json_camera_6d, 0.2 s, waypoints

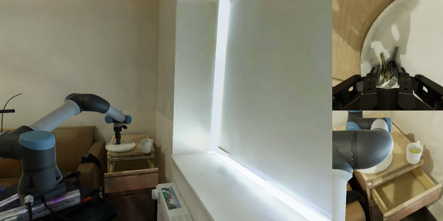R -466 304 1571, -2 99 13, 51 12 -85, 29. Camera 540, 2 -99 -13
{"arm": {"position": [-0.466, 0.304, 1.571], "rotation": [0.860, -0.044, 0.509, 0.510, 0.121, -0.852], "gripper": 0.029}}

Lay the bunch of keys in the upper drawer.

{"arm": {"position": [-0.465, 0.305, 1.571], "rotation": [0.859, -0.045, 0.510, 0.511, 0.121, -0.851], "gripper": 0.022}}
